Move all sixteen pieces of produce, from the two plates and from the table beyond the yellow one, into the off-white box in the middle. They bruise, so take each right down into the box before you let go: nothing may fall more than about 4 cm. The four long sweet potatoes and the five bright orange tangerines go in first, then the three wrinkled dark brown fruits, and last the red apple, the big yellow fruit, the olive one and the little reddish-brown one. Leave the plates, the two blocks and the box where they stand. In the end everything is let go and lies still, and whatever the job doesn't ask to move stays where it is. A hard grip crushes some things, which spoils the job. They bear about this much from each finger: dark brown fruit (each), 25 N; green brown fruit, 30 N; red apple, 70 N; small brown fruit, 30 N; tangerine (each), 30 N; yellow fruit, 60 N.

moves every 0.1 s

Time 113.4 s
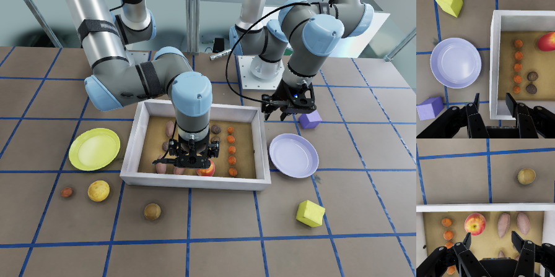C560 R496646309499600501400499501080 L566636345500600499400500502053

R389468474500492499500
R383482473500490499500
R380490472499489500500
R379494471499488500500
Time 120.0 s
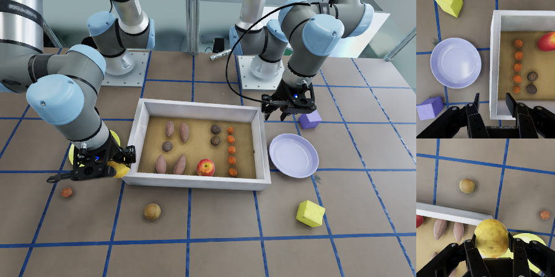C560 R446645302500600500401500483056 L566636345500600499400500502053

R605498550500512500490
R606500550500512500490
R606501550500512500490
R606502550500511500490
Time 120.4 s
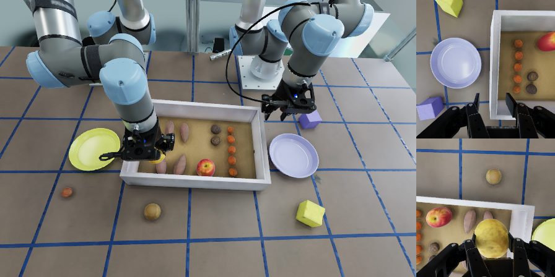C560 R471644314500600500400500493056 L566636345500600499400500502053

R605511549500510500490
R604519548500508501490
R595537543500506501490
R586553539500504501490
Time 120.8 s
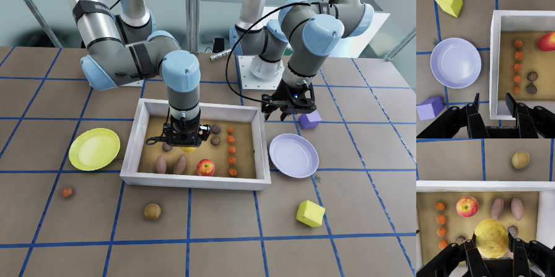C560 R496648325500600500400500500056 L566636345500600499400500502053

R566565530
R548572523
R530569515
R517565510
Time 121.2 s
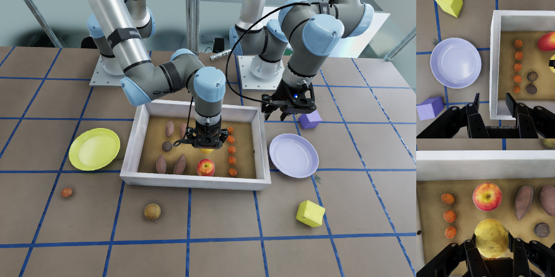C560 R509664331500600500400500502056 L566636345500600499400500502053

R508551506
R504540503
R501526502501500500520
R500517501501500500520
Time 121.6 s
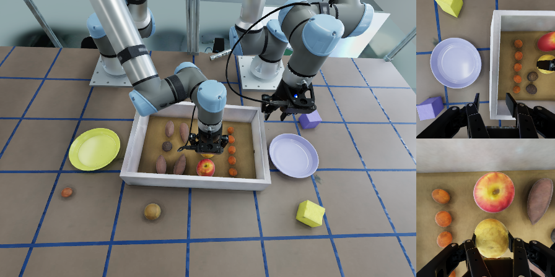C560 R511673332500600500400500502056 L566636345500600499400500502053

R500510501501500500520
R500507501501500500520
R499505501500500500517
R499504501
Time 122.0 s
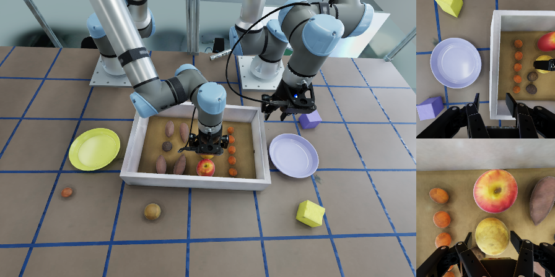C560 R511675332500600500400500502076 L566636345500600499400500502053

R499503501
R499502501
hold
hold
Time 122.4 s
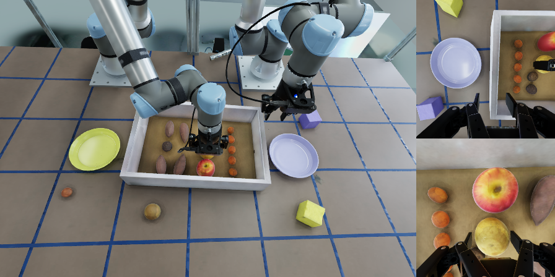C560 R511676332500600500400500502076 L566636345500600499400500502053

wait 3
R500493500
R500486500
R499465498
R498444495
R488427482
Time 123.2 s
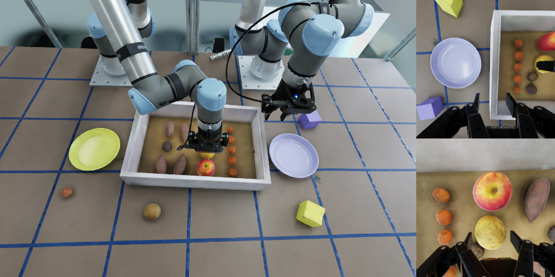C560 R510669332500600500400500502076 L566636345500600499400500502053

R478416470
R464422452
R452431438
R442450426500499500490
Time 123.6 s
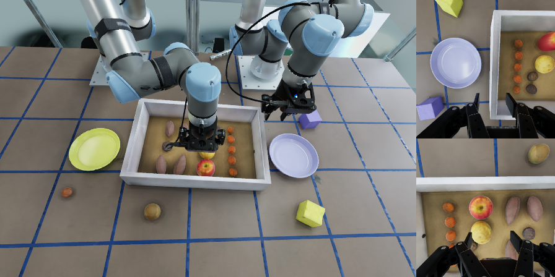C560 R503652322499600500400499502076 L566636345500600499400500502053

R435465418500498500490
R431479413500498500490
R429490411500497500490
R429503410
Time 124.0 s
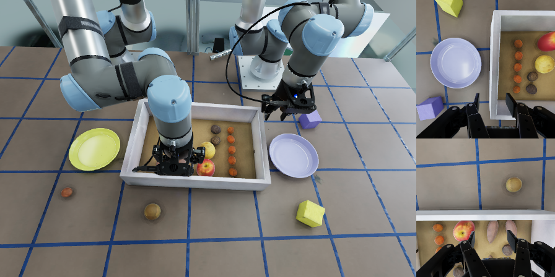C560 R487645301499600500400499500066 L566636345500600499400500502053

R429512410500497499500
R436528419
R442541428500497499500
R457550447
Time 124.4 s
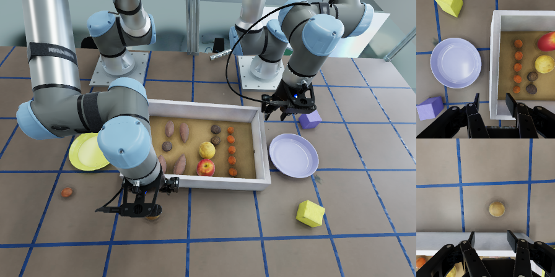C560 R472651281500600500400500498066 L566636345500600499400500502053

R470555463
R483548477
R491539487
R496526493
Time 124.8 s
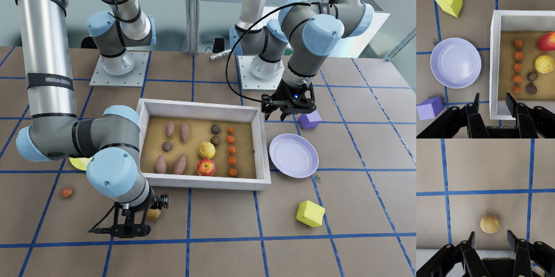C560 R466663274500600500400500497066 L566636345500600499400500502053

R498516497
R500509499
R500504500
hold
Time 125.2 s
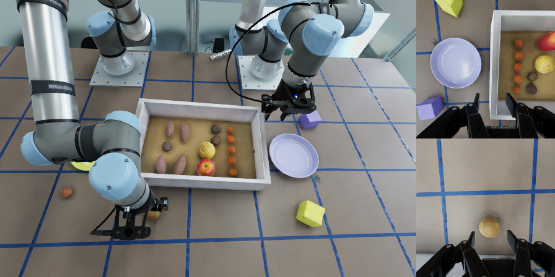C560 R466666274500600500400500497066 L566636345500600499400500502053

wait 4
R501504500
R501510500
R501520499
R501529499
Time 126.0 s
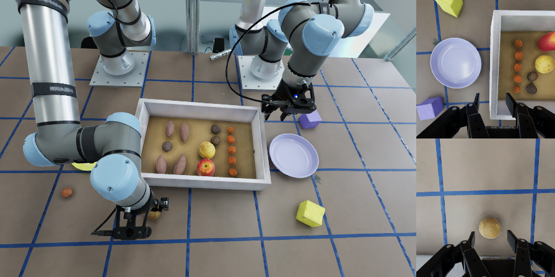C560 R466668274500600500400500497066 L566636345500600499400500502053

R501532500
R501531500
R501525500
R501519500
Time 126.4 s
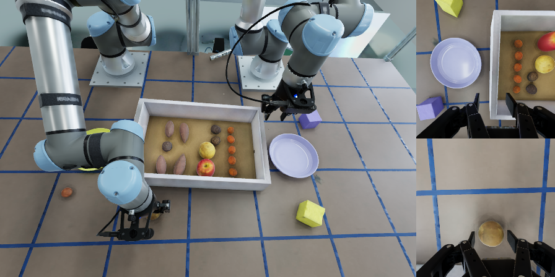C560 R466675274500600500400500497066 L566636345500600499400500502053

R501513500
R501509500
R501505500500500501481
R501503500500500501481
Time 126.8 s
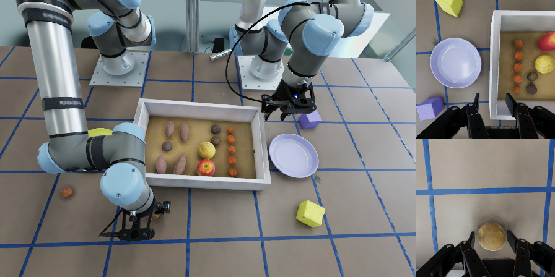C560 R466677274500600500400500497066 L566636345500600499400500502053

R501501500500500501481
R500501500
R500491500500500500490
R500482500
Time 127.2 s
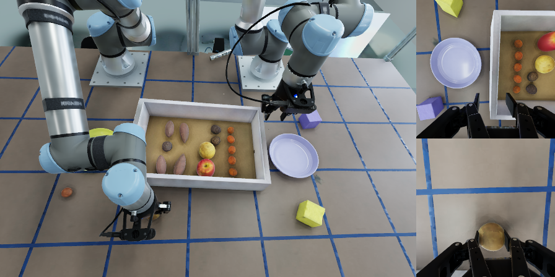C560 R466677274499600501400499497048 L566636345500600499400500502053

R500463500
R500445499
R501444499
R501448499
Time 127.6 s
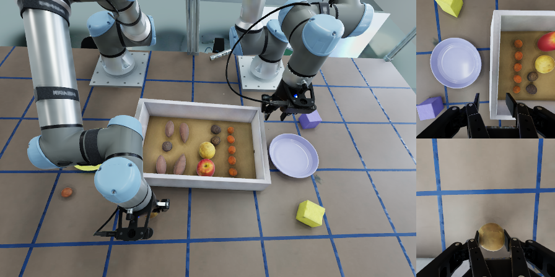C560 R466668274499600501400499497048 L566636345500600499400500502053

R501462499
R501473499
R500483499
R500489500
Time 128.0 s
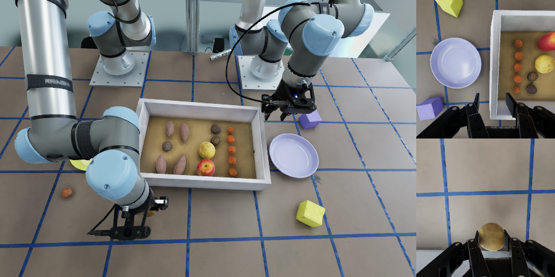C560 R466661274499600501400499497048 L566636345500600499400500502053

R500492500
R500494500
R500495499
R500497499
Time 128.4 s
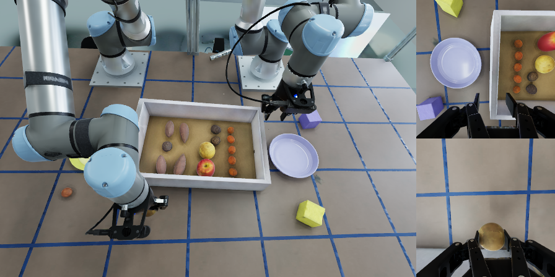C560 R466660274500600501400500497048 L566636345500600499400500502053

hold
hold
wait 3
R500494501
R500486501
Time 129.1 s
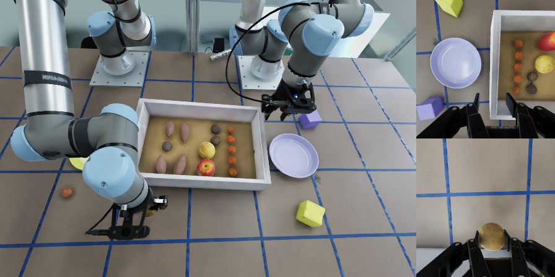C560 R466659274500600500400500497048 L566636345500600499400500502053

R506470516
R512456530500501500500
R522456556
R531461579500502500500
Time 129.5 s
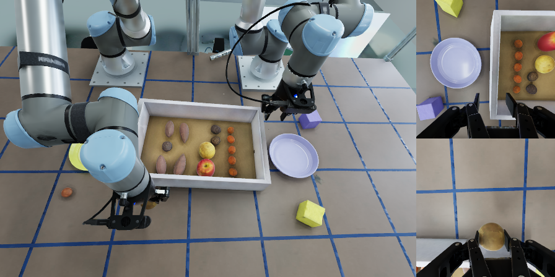C560 R468650280500600500400500497048 L566636345500600499400500502053

R537473596500503500500
R540483606500503500500
R542498610500503500500
R542509612
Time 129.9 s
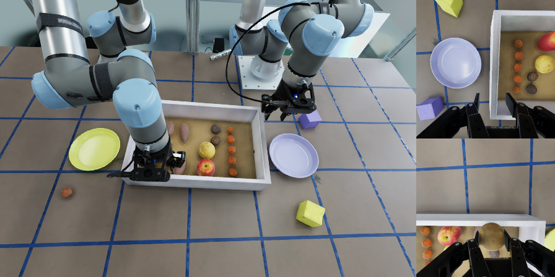C560 R478645304500600500400500500048 L566636345500600499400500502053

R539530605500503500500
R536547598
R528562578
R521572560
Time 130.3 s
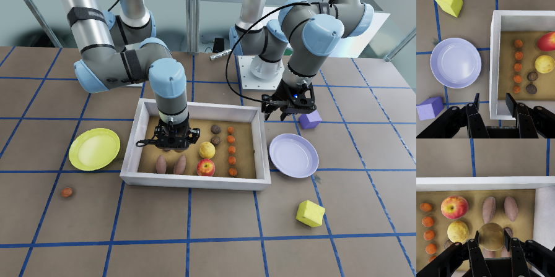C560 R486655326500600500400500502048 L566636345500600499400500502053

R513570539
R508567525
R504554514
R502542508
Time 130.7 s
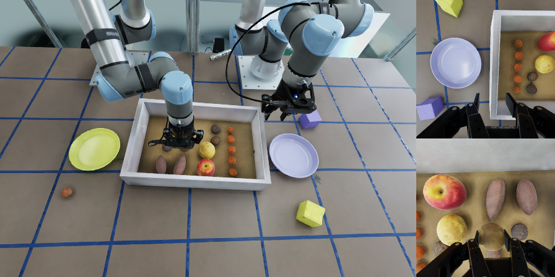C560 R489670333500600500400500502048 L566636345500600499400500502053

R500528505501500501516
R500518503501500501516
R500510503501500501516
R500506503500500501516
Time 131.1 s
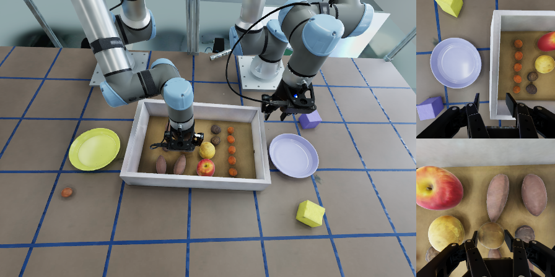C560 R489674334500600500400500502060 L566636345500600499400500502053

R500504502500500500508
R500503502
R500503502
R500502502
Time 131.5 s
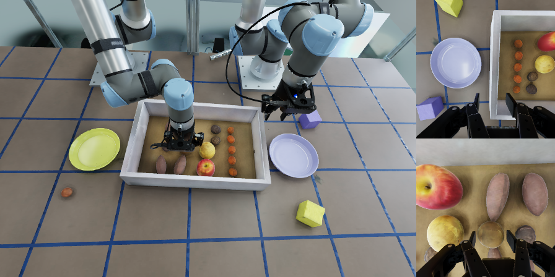C560 R489675334500600500400500502064 L566636345500600499400500502053

hold
hold
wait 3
R500492499
R500484499
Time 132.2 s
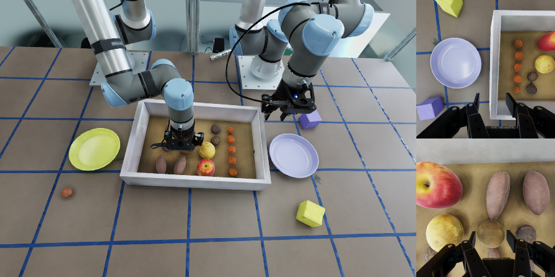C560 R489675335500600500400500502064 L566636345500600499400500502053

R496461498
R494439495
R476423488
R460414480
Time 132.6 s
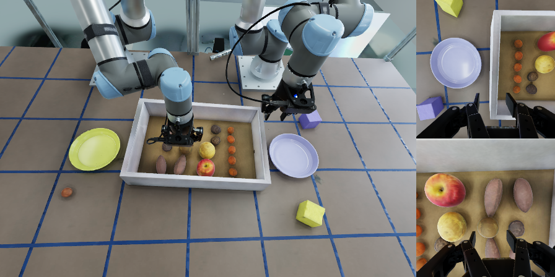C560 R487664334500600501400500502064 L566636345500600499400500502053

R437423470
R419435463
R405455457500499500483
R396470453500499500483
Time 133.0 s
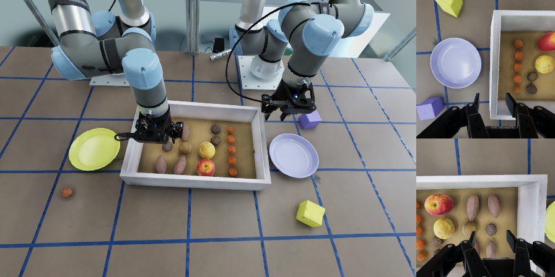C560 R470648325500600501400500502064 L566636345500600499400500502053

R391482451500498500483
R388489450
R387494450499498500492
R386496450
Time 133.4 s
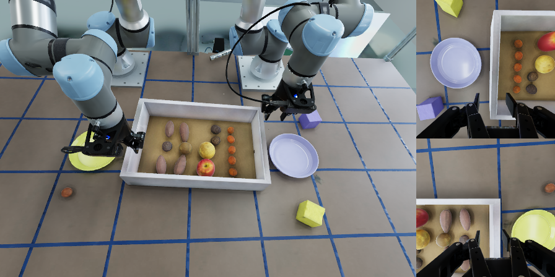C560 R444645313500600501400500500047 L566636345500600499400500502053

R386498450499498500500
R386501450
R387509450500498500500
R388517451
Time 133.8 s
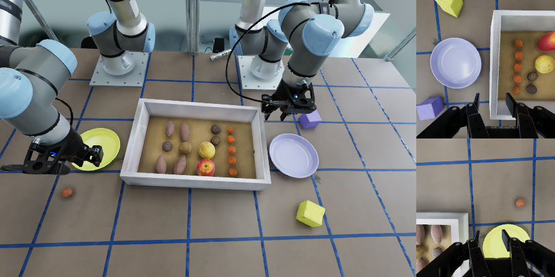C560 R417645301500600500400500499047 L566636345500600499400500502053

R400536456500498500500
R411552461
R435561472
R455565481500498501500
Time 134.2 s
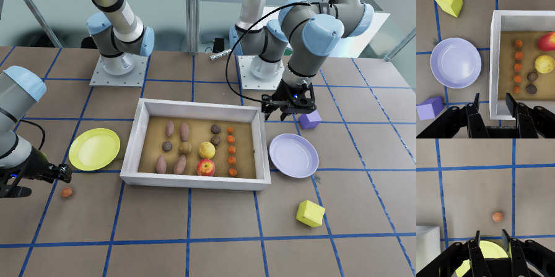C560 R396656291500600500400500497047 L566636345500600499400500502053

R473555489
R485544494
R492530498
R496518499
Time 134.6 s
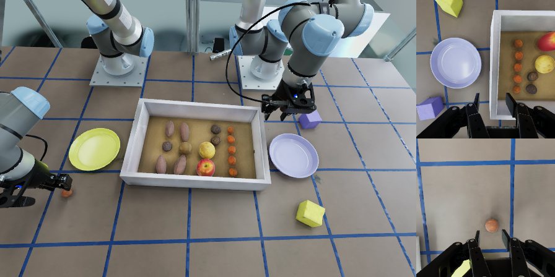C560 R391667289500600500400500496047 L566636345500600499400500502053

R497510500
R498505500
R498502500
hold
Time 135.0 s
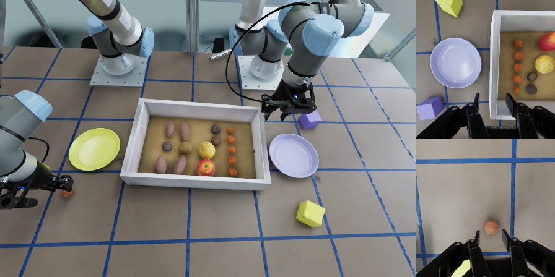C560 R391670289499600500400499496047 L566636345500600499400500502053

hold
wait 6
R500498499
hold
hold
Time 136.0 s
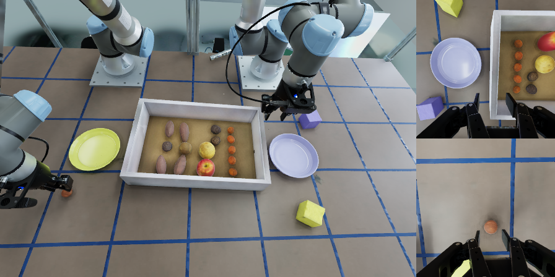C560 R391669289499600501400499496047 L566636345500600499400500502053

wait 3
R500508499
R499514498
R499523498
R499530499
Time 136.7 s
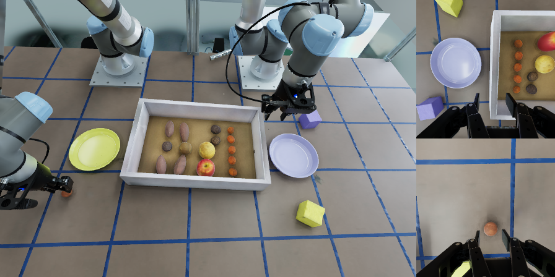C560 R390671288499600500400499496047 L566636345500600499400500502053

R499528500
R499524501
R500518502
R500514502
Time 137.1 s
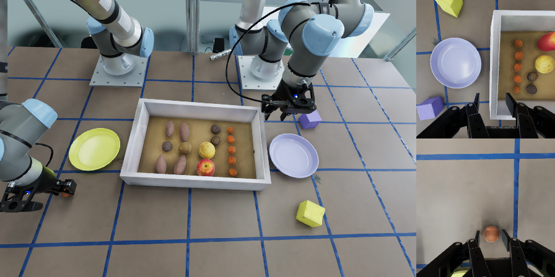C560 R390676288499600500400499496047 L566636345500600499400500502053

R500509502501500499482
R500506502501500499482
R500504502500500499482
R500503502
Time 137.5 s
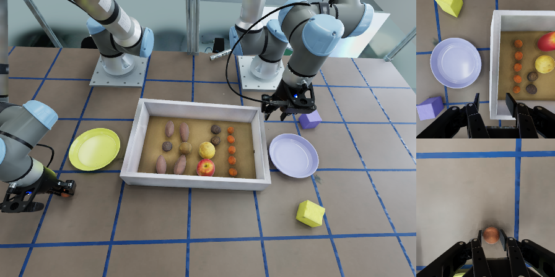C560 R390677288500600500400500496034 L566636345500600499400500502053

R500494502500500500490
R500484502
R500465502
R500448501
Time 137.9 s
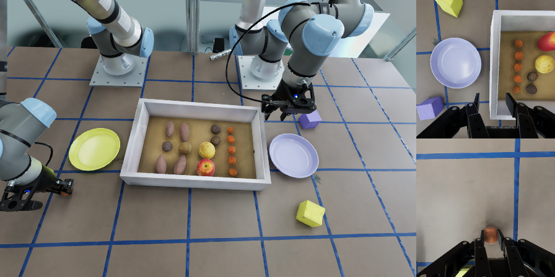C560 R390674288500600500400500496029 L566636345500600499400500502053

R500447500
R500452500
R500465500
R500476500
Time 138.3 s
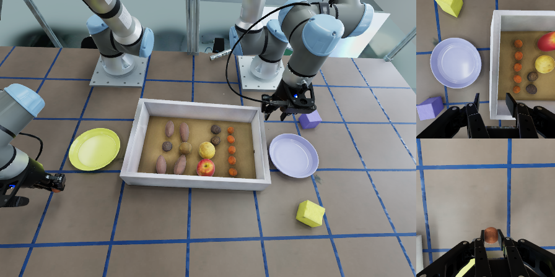C560 R390663288500600500400500496029 L566636345500600499400500502053

R500486500
R500492500
R500496500
R500497500
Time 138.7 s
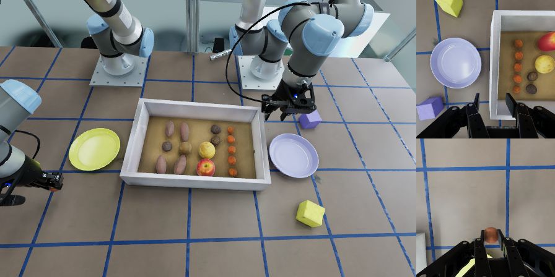C560 R390661288500600500400500496029 L566636345500600499400500502053

hold
hold
hold
hold
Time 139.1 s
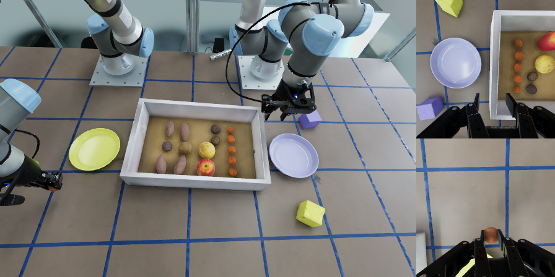C560 R390660288500600500400500496029 L566636345500600499400500502053

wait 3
R500494500
R500486500
R511470507
R523456514500501500500
R546455527
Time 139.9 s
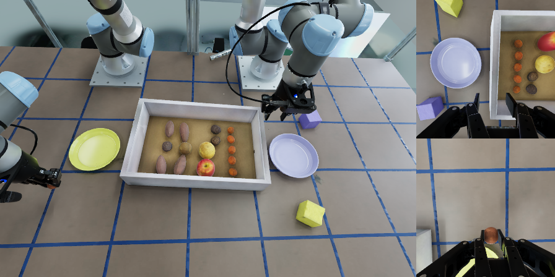C560 R393654289500600500400500496029 L566636345500600499400500502053

R565458539
R582470549501502500500
R592480556
R597489559
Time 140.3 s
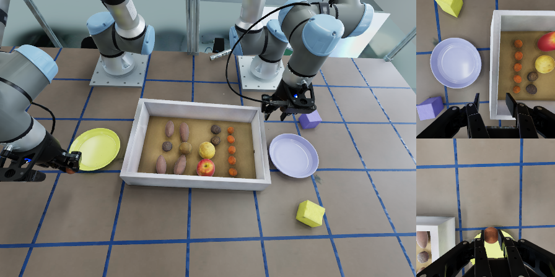C560 R411645300500600500400500498029 L566636345500600499400500502053

R599495561500502500500
R600498562
R601500561500502500500
R601501562
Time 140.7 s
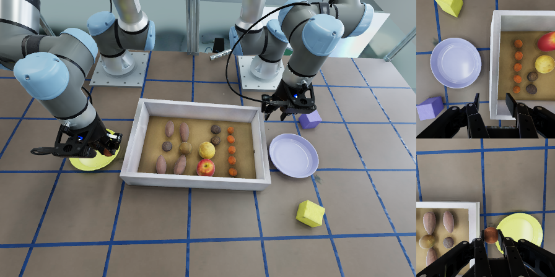C560 R435644314500600500400500499029 L566636345500600499400500502053

R601501562500502500500
R601501562
R601501562500502500500
R601502562
